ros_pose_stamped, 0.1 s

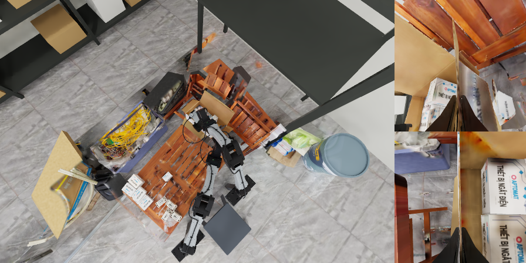R 528 -322 2, 46 11 -88, 7 -99 -9, 3. L 344 -392 56, 40 -79 -47, -70 7 -71, 6. Camera 252 -73 1255, 18 -17 -97, -68 -73 0
right_pose: {position: {x: 0.5280, y: -0.3220, z: 0.0021}, orientation: {x: -0.969, y: -0.023, z: -0.241, w: 0.052}}
right_gripper: {position: 0.0029}
left_pose: {position: {x: 0.3445, y: -0.3924, z: 0.0560}, orientation: {x: 0.451, y: -0.730, z: 0.511, w: 0.043}}
left_gripper: {position: 0.0056}

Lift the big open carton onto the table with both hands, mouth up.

right_pose: {position: {x: 0.5020, y: -0.3034, z: 0.0385}, orientation: {x: -0.964, y: -0.039, z: -0.259, w: 0.032}}
right_gripper: {position: 0.0000}
left_pose: {position: {x: 0.3188, y: -0.3749, z: 0.0903}, orientation: {x: 0.450, y: -0.717, z: 0.532, w: 0.036}}
left_gripper: {position: 0.0000}
